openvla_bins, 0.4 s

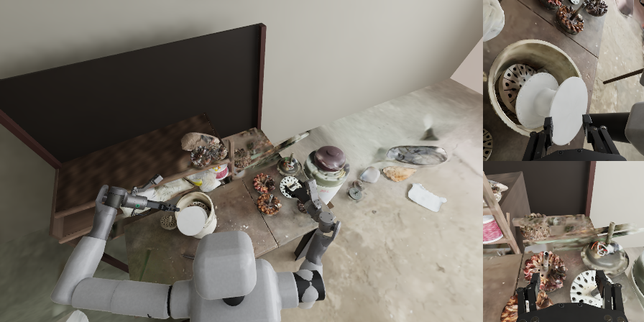R 265 121 1109, -35 -55 76, 93 -31 20, 72. L -310 221 1015, 76 28 59, 59 9 -80, 40. Camera 1216, -3 -62 -79

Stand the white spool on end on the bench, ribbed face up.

128 128 128 128 128 128 255 125 135 135 120 129 125 143
